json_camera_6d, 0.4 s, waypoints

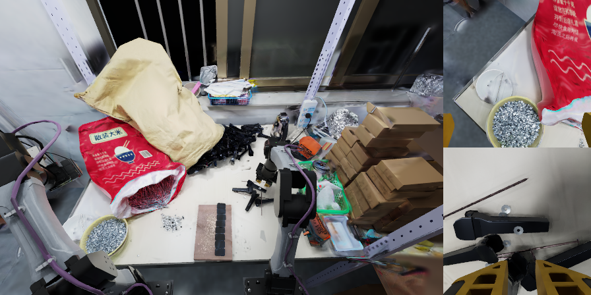R 194 164 881, -8 65 76, 88 40 -25, 17. L -498 103 560, -42 23 88, 72 -50 47, 93. Camera 827, -1 -69 -72
{"right": {"position": [0.194, 0.164, 0.881], "rotation": [0.470, -0.644, 0.604, 0.879, 0.404, -0.253], "gripper": 0.017}, "left": {"position": [-0.498, 0.103, 0.560], "rotation": [-0.550, -0.834, -0.045, 0.725, -0.503, 0.471], "gripper": 0.093}}

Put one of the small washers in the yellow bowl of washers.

{"right": {"position": [0.189, 0.196, 0.924], "rotation": [0.468, -0.644, 0.605, 0.880, 0.403, -0.252], "gripper": 0.016}, "left": {"position": [-0.498, 0.104, 0.560], "rotation": [-0.550, -0.834, -0.044, 0.725, -0.503, 0.471], "gripper": 0.093}}
